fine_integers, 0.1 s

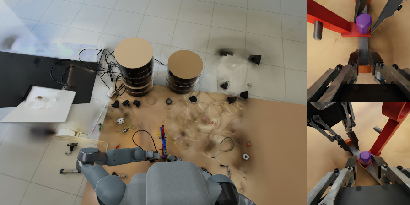R 219 -30 49, 42 60 -69, 78 -63 -7, 30. L 222 13 17, 0 -51 -86, -100 0 0, 18. Camera 66 52 1517, 40 -2 -92, -5 -100 0
21944,-2960,4944,-23332,-10707,-9595,2997,22241,1339,1669,19179,-19227,5246,1797

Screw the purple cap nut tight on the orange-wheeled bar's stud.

22064,-3120,4927,-23350,-10679,-9583,3647,22241,1339,1669,19198,-19216,5269,0
